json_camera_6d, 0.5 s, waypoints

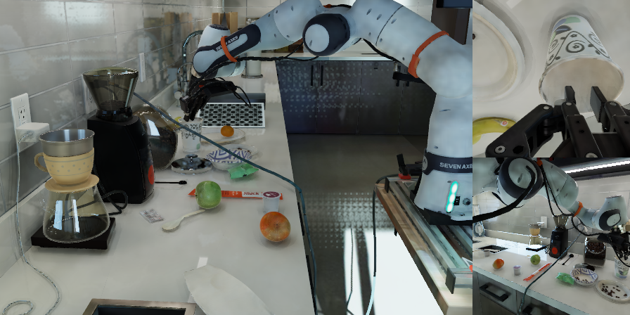R -167 -144 1705, -32 79 52, -63 23 -74, 23. Camera 490, 0 -96 -30
{"arm": {"position": [-0.167, -0.144, 1.705], "rotation": [0.705, 0.568, -0.425, -0.632, 0.231, -0.739], "gripper": 0.023}}

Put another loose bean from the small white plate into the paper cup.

{"arm": {"position": [-0.087, -0.169, 1.672], "rotation": [0.546, 0.446, -0.709, -0.825, 0.141, -0.547], "gripper": 0.023}}
